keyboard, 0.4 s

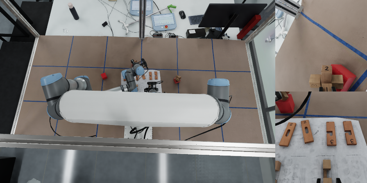R 117 1560 534, -3 84 55, 100 1 4, 29. L -51 1533 790, -22 75 62, 47 64 -61, 18. Camera 1635, -1 95 30, 100 1 0

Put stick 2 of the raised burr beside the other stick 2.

R> x1 L> r5 w1 x18
